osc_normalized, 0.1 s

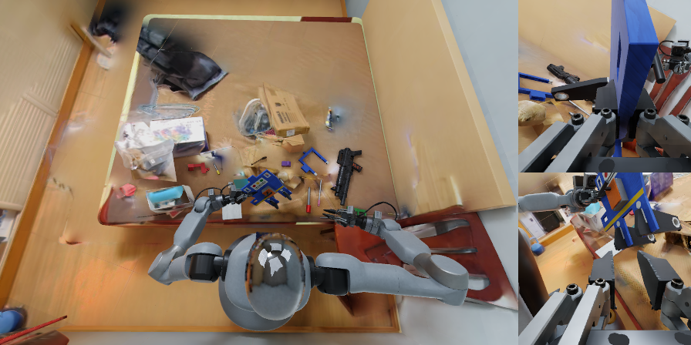R 260 -294 328, 23 95 -23, 87 -30 -38, 24. L 350 73 289, 32 -94 9, -85 -25 47, 8. Camera 68 44 1454, 32 2 -95, 8 -100 1

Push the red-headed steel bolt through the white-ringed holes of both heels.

[-0.035, -0.034, -0.056, 0.011, 0.041, -0.013, 0.49, -0.021, -0.027, -0.047, 0.130, -0.079, -0.102, 1.00]
